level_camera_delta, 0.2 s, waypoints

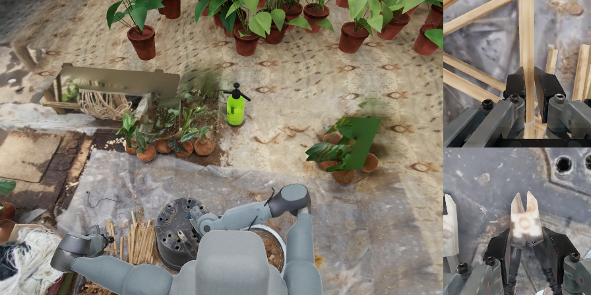R -131 1308 426, -24 93 29, 78 0 63, 31. L -643 1540 421, -13 94 32, 93 0 37, 10. Camera 1621, -1 82 57, 100 1 0

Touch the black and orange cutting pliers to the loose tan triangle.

R500505499500500500469 L496520500499500500490
